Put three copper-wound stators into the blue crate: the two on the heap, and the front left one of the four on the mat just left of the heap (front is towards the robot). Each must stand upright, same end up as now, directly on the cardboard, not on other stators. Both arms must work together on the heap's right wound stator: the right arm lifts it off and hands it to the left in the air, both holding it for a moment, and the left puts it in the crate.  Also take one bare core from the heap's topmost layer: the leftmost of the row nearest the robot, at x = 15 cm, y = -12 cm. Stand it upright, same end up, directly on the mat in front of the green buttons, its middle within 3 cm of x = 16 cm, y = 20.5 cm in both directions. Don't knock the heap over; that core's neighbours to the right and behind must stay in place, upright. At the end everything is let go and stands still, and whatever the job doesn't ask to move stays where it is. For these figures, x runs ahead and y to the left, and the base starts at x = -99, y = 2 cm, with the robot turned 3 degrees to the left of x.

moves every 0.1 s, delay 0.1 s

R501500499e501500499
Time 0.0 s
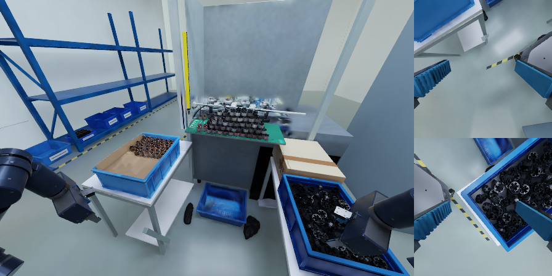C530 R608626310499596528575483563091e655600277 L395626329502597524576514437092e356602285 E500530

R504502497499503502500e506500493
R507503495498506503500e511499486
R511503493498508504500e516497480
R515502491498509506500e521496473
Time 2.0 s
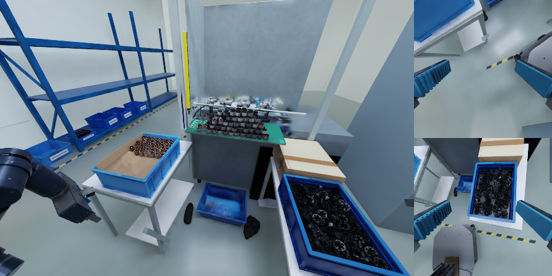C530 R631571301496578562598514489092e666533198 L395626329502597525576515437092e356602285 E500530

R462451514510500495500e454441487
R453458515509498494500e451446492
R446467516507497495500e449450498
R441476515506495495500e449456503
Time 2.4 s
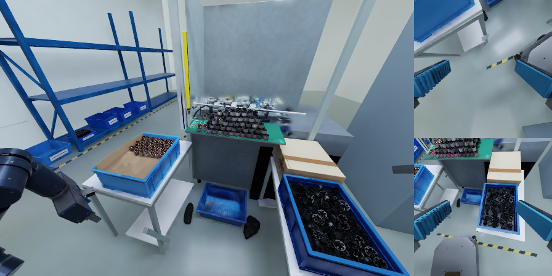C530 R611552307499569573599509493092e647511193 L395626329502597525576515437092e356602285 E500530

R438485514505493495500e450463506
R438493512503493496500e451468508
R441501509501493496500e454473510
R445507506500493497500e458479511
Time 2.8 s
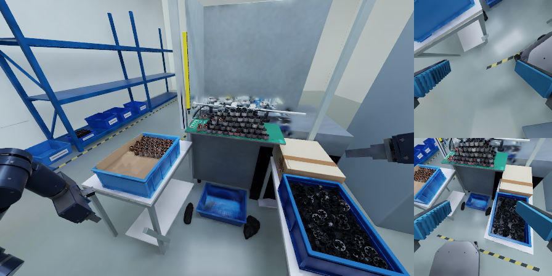C530 R588547311495565576600504503092e629498194 L395626329502597525576515437092e356602285 E500530

R450510504500494498500e463484510
R458512503499494498500e469488510
R467512502499495498500e475491509
R476510501499497499500e482494507
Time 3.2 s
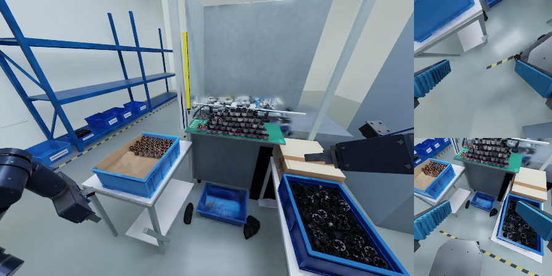C530 R567550313489565576599500514092e615491198 L395626329502597525576515437092e356602285 E500530

R486508500e489496505
R495505500e495498503
R500503501
R500502501
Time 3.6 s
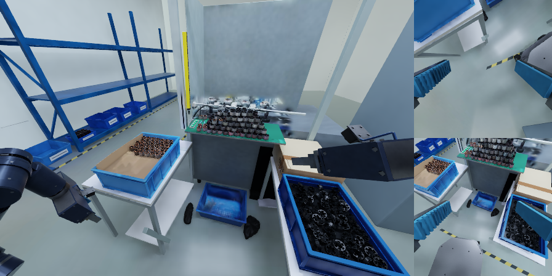C530 R563551313489565575599500515092e611490199 L395626329502597525576515437092e356602285 E500530

R500502500
R501503500
R500502501
R500502501
R500503500
R501503500
R501502501
R500502501
R500502501
R500502501
R500503500
R501503500
R501502501
R500502501
R500502500
R500502500
R500502501
R500503501
R501503500
R501502500
R500502501
R500502501
R500502500
R500502500 L498502500500499499500e498501498
R500503501 L493505499500496498500e492502492
R501503501 L486509498499491496500e485503484
R501502500 L478511498500487494500e478503475
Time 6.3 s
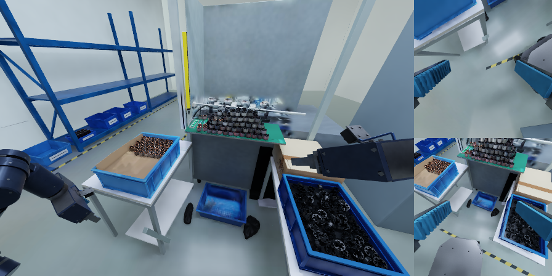C530 R563551313488565575599500515092e611490199 L392628329503597525581512442092e352603280 E500530

L471512498501484493500e472502466
R500502501 L463511499502482493500e468498460
R500502501 L456507500503480494500e466492455
R500503500 L451500501506479496500e466484453
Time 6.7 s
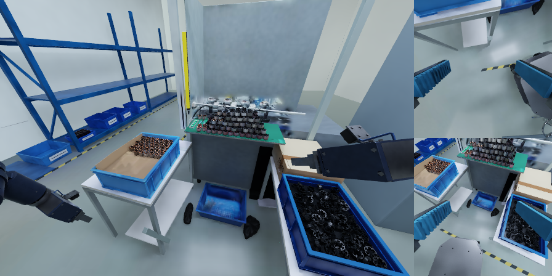C530 R563551313488565575599500515092e611490199 L377631329506595530594504466092e340600265 E500530

R500503501 L448491504509480498500e467475452
R500502501 L449480507511482500500e470466454
R501502500 L454469512513485501500e474457460
R501502500 L465458518515490503500e479450468
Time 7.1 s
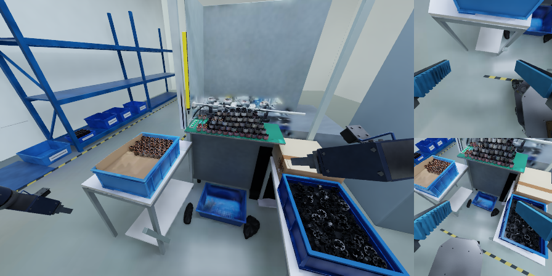C530 R563551313488565575599500515092e611490199 L358625332499590544600505491092e329590249 E500530

R500502501 L481450524516495504500e485446478
R500502501 L502446529516500504500e491444489
R500503500 L524446532516506504500e497444499
R500502501 L547450532515512503500e503447508
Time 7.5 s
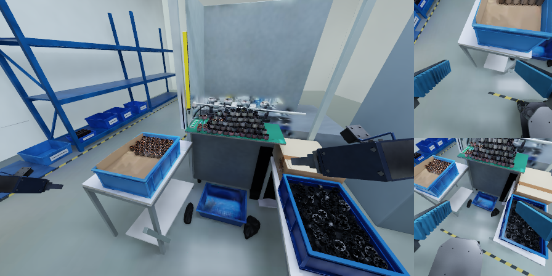C530 R563551313488565575599500515092e611490199 L354602343493576564599511499092e324568241 E500530

R501502501 L569459529512516500500e507452518
R500502500 L584467523509519498500e511458525
R500503500 L594475513507521496500e514466529
R501503501 L598485503504522494500e515475530
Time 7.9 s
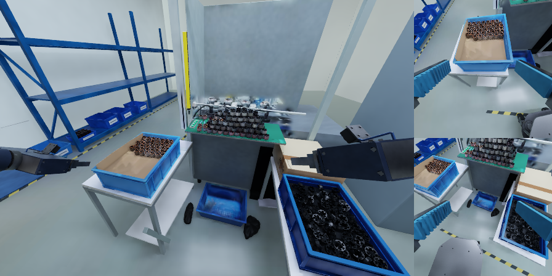C530 R563551313488565575599500515092e611490199 L389583355515563577596510473092e328548249 E500530

R500502501 L593491494502521494500e515481529
R500502500 L583496488501518494500e514487527
R500502500 L568498485500516494500e512492522
R500502501 L550500486499512495500e509496516
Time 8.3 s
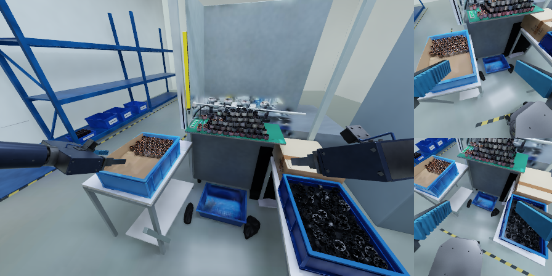C530 R563552313488565575599500515092e611490199 L425580351541558570585502448092e333541260 E500530

R501503501 L528500490499506497500e506498510
R501502500 L510500496e502499504
R500502500
R500502501
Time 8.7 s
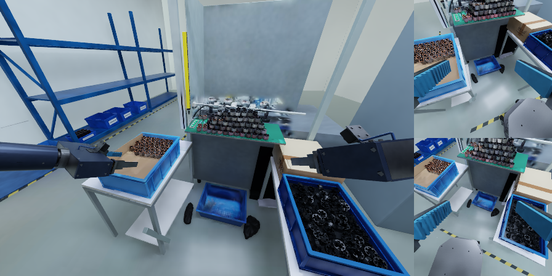C530 R563551313488565575599500515092e611490199 L432580349546557568583500444092e335540263 E500530

R500502501
R500503501
R501503501
R501502500
hold
R500502500
R500503501
R500503501
hold
B505500500
B510499500
B514499500
B518499500
B520499500
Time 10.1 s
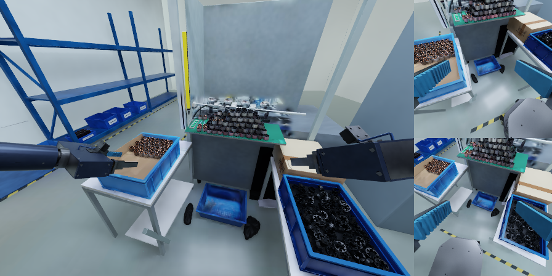C530 R563552314489565575599500515092e611490200 L432580350546557567583500443092e335540264 E500530

B521498500
B521498500
B521498500
B521497500
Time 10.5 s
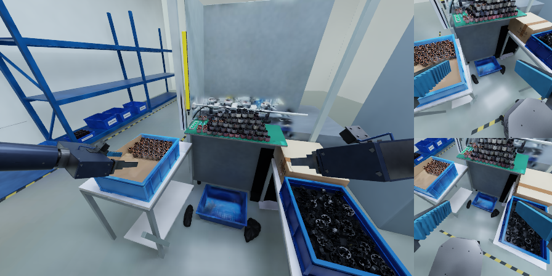C530 R561551315488565575599500515092e610489202 L430579351546557568583500444092e334539265 E500530

B520497501
B520497501
B520497500
B520497500
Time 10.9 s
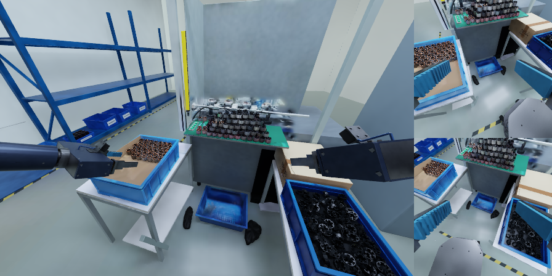C530 R564552317489565575599500515092e612490204 L433580354546557567582500443092e336540268 E500530

B521497500
B521497501
B521497501
B521497500
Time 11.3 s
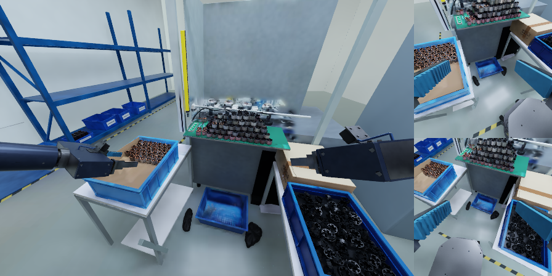C530 R561551317488565575599500516092e611489204 L430579352546557568583500444092e334539265 E500530

B521497500
B520497501
B520498501
B520498501
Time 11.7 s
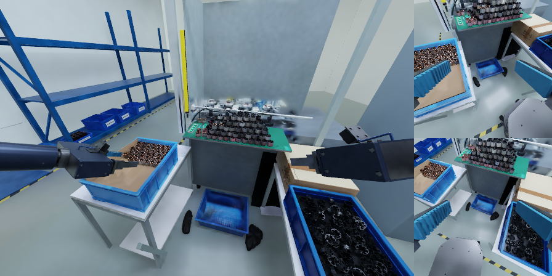C530 R559552312488565575599500515092e608490198 L428580348546557568583500444092e332540262 E500530

B520498501
B521497500
B521497500
B521497501
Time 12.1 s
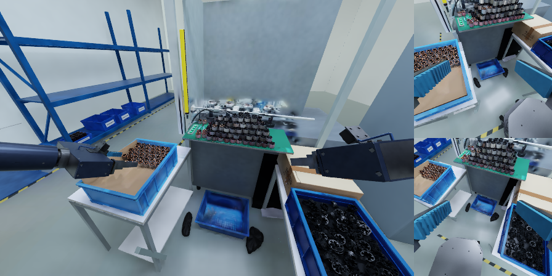C531 R556550316488565575599500515092e605488202 L425578351546557568583500444092e329538265 E500530

B521497501
B520497501
B520497501
B520497500
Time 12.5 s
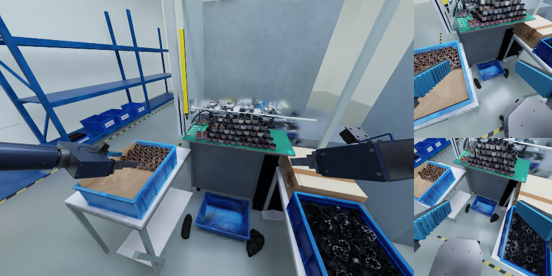C530 R562553314488565575599500515092e611491201 L431581350546557568583500444092e334541264 E500530

B520497500
B521497501
B521497501
B521497501
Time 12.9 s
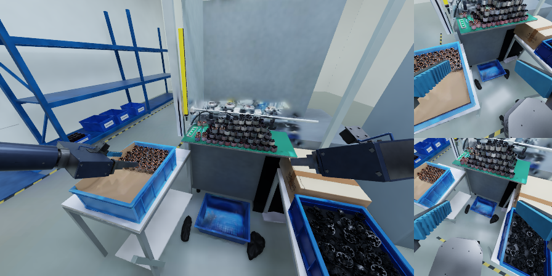C530 R560553316489565575599500515092e608491202 L428581352546557567582500443092e332541267 E500530

B521497501
B521497500
B521497500
B520497500
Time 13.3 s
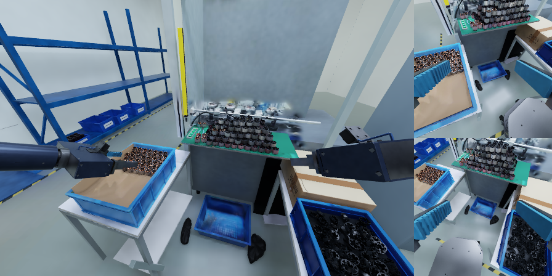C530 R563550316489565575599500515092e611488202 L432578352546557567583500444092e335538266 E500530

B520498501
B520498501
B520498501
B521497501
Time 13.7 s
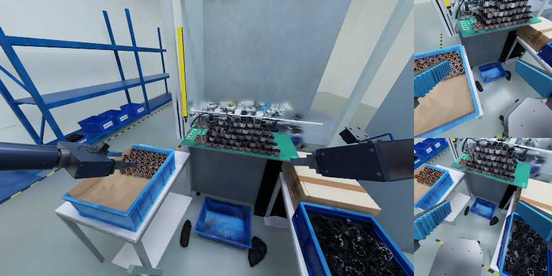C531 R563554312488565575599500515092e611492198 L431582348546558568583500444092e335542262 E500530

B521497501
B521497501
B521497500
B521497500
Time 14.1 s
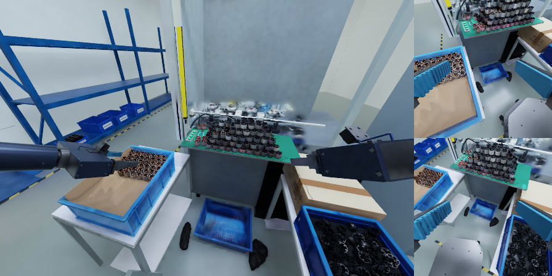C530 R560554316489565575599500514092e607492202 L430582354547557567582500443092e332542269 E500530

B520497501
B520497501
B520497501
B520497500
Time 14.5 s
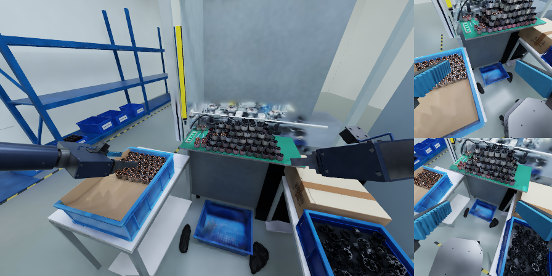C530 R562551315489565575599500515092e611489202 L431579351546557567582500443092e335539266 E500530

B521497500
B521497501
B521497501
B521497501
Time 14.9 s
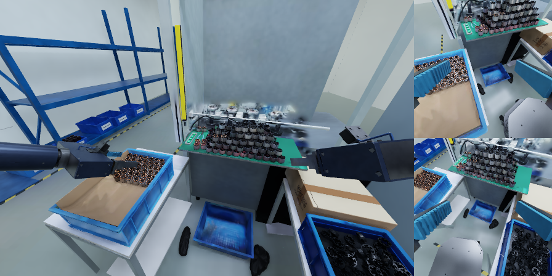C531 R561553316488565575599500516092e610491203 L429581352546558568583500444092e333541265 E500530

B521497500
B520497500
B520497501
B520498501
